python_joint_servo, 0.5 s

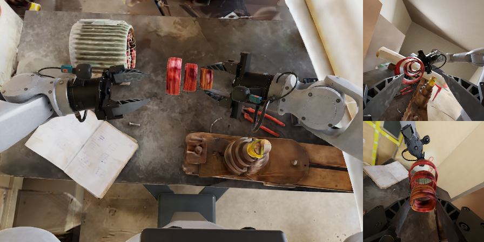R joints -44 -20 16 -120 20 -6 16, 368 -23 300, 36 86 -36, 79 -8 60, 43. L joints 32 -16 7 -99 -93 -12 -62, 327 105 328, 12 -99 5, -87 -8 49, 82. Camera 110 25 904, 25 0 -97, 2 -100 0
right.servo_j([-0.770, -0.342, 0.277, -2.094, 0.352, -0.108, 0.271])
right.gripper.move(0.043)
left.servo_j([0.551, -0.272, 0.123, -1.726, -1.628, -0.206, -1.080])
left.gripper.move(0.082)

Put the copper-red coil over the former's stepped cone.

right.servo_j([-0.681, -0.393, 0.300, -1.938, -0.043, -0.437, 0.305])
right.gripper.move(0.039)
left.servo_j([0.687, -0.136, 0.060, -1.882, -1.570, -0.261, -1.055])
left.gripper.move(0.083)
